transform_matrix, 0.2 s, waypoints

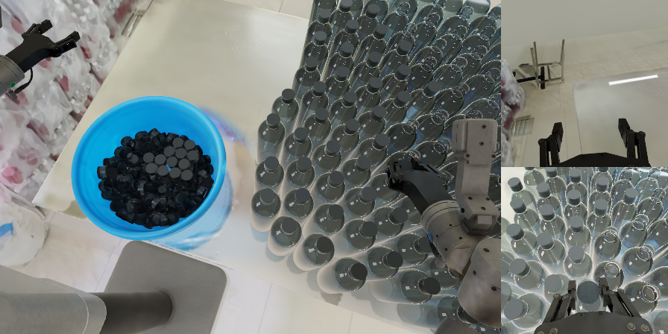R 444 -555 273, 76 20 -62, 26 -97 0, 29. L 574 222 231, 97 -15 -21, -15 -99 0, 72. Camera 169 -362 799, 34 12 -93, 29 -96 -1
right matrix: 0.599 0.256 0.759 0.444 0.159 -0.967 0.200 -0.555 0.785 0.001 -0.620 0.273; gripper: 0.029
left matrix: 0.212 -0.151 0.966 0.574 -0.033 -0.989 -0.147 0.222 0.977 0.000 -0.214 0.231; gripper: 0.072

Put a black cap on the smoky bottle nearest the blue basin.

right matrix: 0.602 0.239 0.762 0.444 0.149 -0.971 0.187 -0.574 0.785 0.001 -0.620 0.272; gripper: 0.014
